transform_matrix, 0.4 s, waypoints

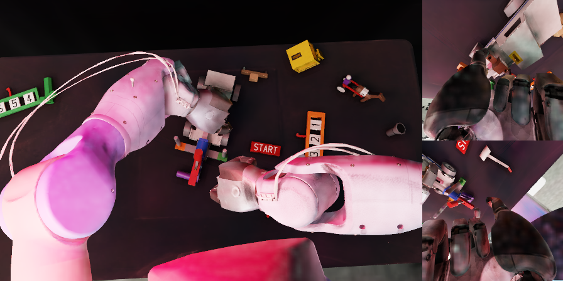R 294 -37 172, 24 -7 -97, -39 -92 -3, 28, tips -52 -70 199, -48 -106 199, -28 -75 101, -8 -76 93, 11 -84 84. L 485 -1 69, 33 -10 -94, -35 -93 -2, 65, tips -56 58 198, -56 138 198, -28 79 97, -7 80 91, 12 87 82. Camera 240 24 946, 20 -2 -98, -11 -99 0
right matrix: 0.890 -0.389 0.237 0.294 -0.383 -0.921 -0.072 -0.037 0.246 -0.027 -0.969 0.172; gripper: 0.028; thumb: -0.052 -0.070 0.199; index: -0.048 -0.106 0.199; middle: -0.028 -0.075 0.101; ring: -0.008 -0.076 0.093; little: 0.011 -0.084 0.084
left matrix: 0.876 -0.355 0.327 0.485 -0.340 -0.935 -0.103 -0.001 0.342 -0.021 -0.939 0.069; gripper: 0.065; thumb: -0.056 0.058 0.198; index: -0.056 0.138 0.198; middle: -0.028 0.079 0.097; ring: -0.007 0.080 0.091; little: 0.012 0.087 0.082

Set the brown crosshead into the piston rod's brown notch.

right matrix: 0.889 -0.392 0.238 0.294 -0.386 -0.920 -0.074 -0.037 0.248 -0.026 -0.968 0.172; gripper: 0.029; thumb: -0.052 -0.071 0.199; index: -0.047 -0.105 0.199
left matrix: 0.875 -0.355 0.330 0.485 -0.340 -0.935 -0.104 -0.002 0.345 -0.021 -0.938 0.066; gripper: 0.023; middle: -0.028 0.079 0.096
